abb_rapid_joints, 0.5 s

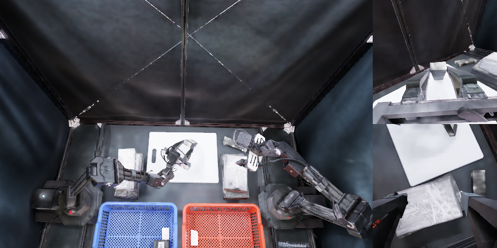R joints -47 -35 36 12 62 -27, 171 -251 238, 18 44 -88, 93 -37 0, 60. L joints 13 35 21 130 63 -155, 268 -28 108, 83 -56 -4, -56 -83 1, 41. Camera -211 -1 1255, 46 -2 -89, 1 -100 3
T_ROB_R: MoveAbsJ [-47.0,-35.3,36.0,12.3,62.4,-27.0], vmax, fine, tool0;
T_ROB_R: g_MoveTo 59.6;
T_ROB_L: MoveAbsJ [13.2,34.7,21.5,129.9,63.4,-155.1], vmax, fine, tool0;
T_ROB_L: g_MoveTo 41.4;

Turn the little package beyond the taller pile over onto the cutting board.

T_ROB_L: MoveAbsJ [10.4,25.9,25.9,108.1,42.0,-138.5], vmax, fine, tool0;
T_ROB_L: g_MoveTo 34.7;
